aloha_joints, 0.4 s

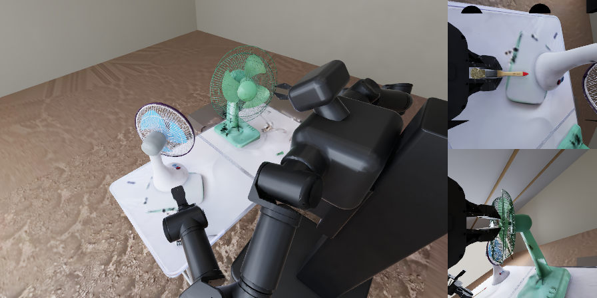R joints 62 -53 -43 -101 -173 50 16, 381 -402 353, 84 52 16, -11 45 -89, 25. L joints 19 55 1 -122 50 56 1, 375 297 26, 45 -21 -87, -42 -91 0, 22. Camera -74 558 945, 46 -53 -71, -76 -65 0
[0.333, 0.960, 0.021, -2.121, 0.881, 0.974, 0.023, 0.20, 1.081, -0.934, -0.744, -1.761, -3.016, 0.880, 0.283, 0.24]

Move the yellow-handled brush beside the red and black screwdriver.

[0.328, 0.955, 0.001, -2.104, 0.865, 0.959, 0.018, 0.00, 1.081, -0.934, -0.744, -1.761, -3.016, 0.880, 0.283, 0.00]
